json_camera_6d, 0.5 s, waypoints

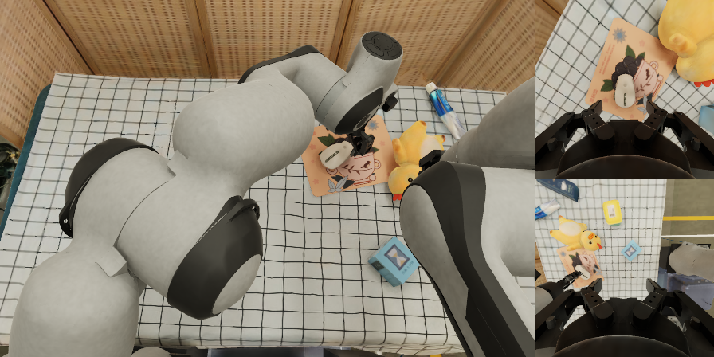R 256 56 583, -1 38 93, -5 92 -38, 85. L 186 -97 877, -1 37 93, 60 74 -30, 85. Camera 880, 0 -37 -93
{"right": {"position": [0.256, 0.056, 0.583], "rotation": [0.998, 0.055, -0.007, -0.054, 0.924, -0.377], "gripper": 0.085}, "left": {"position": [0.186, -0.097, 0.877], "rotation": [0.800, -0.554, 0.229, 0.600, 0.744, -0.296], "gripper": 0.085}}

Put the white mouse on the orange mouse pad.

{"done": true}
